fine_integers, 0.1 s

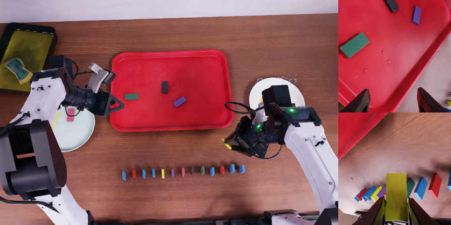R 233 -153 120, 4 52 -85, -56 -70 -45, 19. L 376 176 96, 11 -70 -71, -57 -63 53, 46. Camera 27 28 902, 36 -1 -93, -4 -100 0
23322,-15347,12027,-24838,7686,1634,1928,37644,17583,9644,23024,-6688,4235,4564

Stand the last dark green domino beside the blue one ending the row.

21369,-18031,11723,-23586,10278,2731,1263,39741,16806,9450,22163,-9785,5336,4560
